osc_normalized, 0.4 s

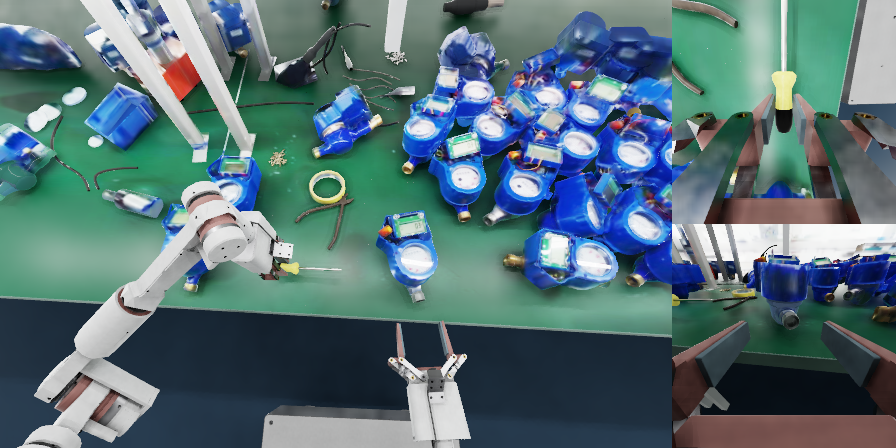R 508 -110 53, 97 7 -22, 8 -100 0, 76. L 620 176 56, 0 -10 -99, -100 3 -1, 20. Base. Camera 443 21 705, 39 6 -92, 3 -100 -5

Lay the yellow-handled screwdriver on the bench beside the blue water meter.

[0.000, 0.000, 0.000, 0.000, 0.000, 0.000, -1.00, 0.008, -0.481, -0.015, 0.006, -0.005, -0.267, 1.00, 0.000, 0.000, 0.000]
